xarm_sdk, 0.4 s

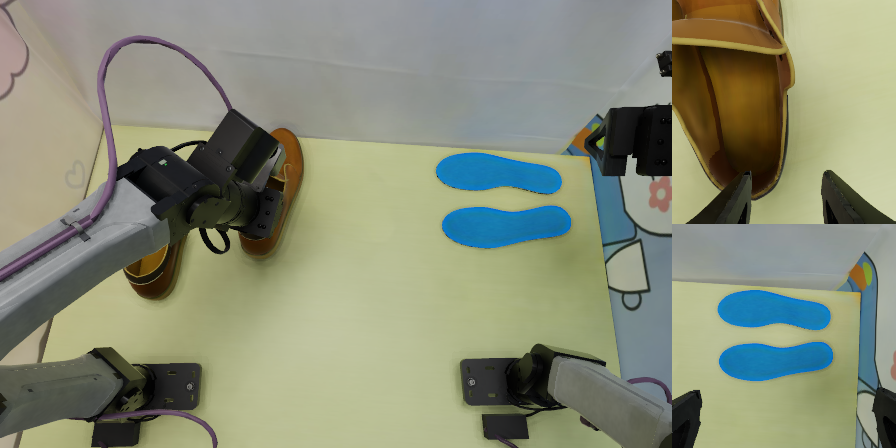R 276 -355 314, 46 -1 -89, -1 -100 1, 90. L 260 103 134, 23 -19 -95, -32 -94 11, 35. Camera 55 -4 728, 29 -1 -96, -1 -100 1
right.set_servo_cartesian([276.1, -355.0, 313.6, 179.5, -27.7, -0.2])
right.set_gripper_position(850)
left.set_servo_cartesian([259.9, 102.5, 134.5, 173.2, -16.1, -16.8])
left.set_gripper_position(335)

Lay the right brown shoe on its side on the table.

left.set_servo_cartesian([279.4, 95.6, 88.4, 172.7, -17.5, -17.3])
left.set_gripper_position(327)
